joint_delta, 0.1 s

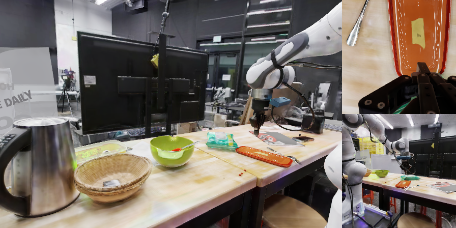R joints -9 -15 -22 -135 -9 125 -30, 404 -262 110, 4 -6 -100, -6 100 -6, 0. Camera -31 583 331, 79 -59 -17, -59 -81 4

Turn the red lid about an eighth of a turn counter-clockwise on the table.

R498681446641600496340500
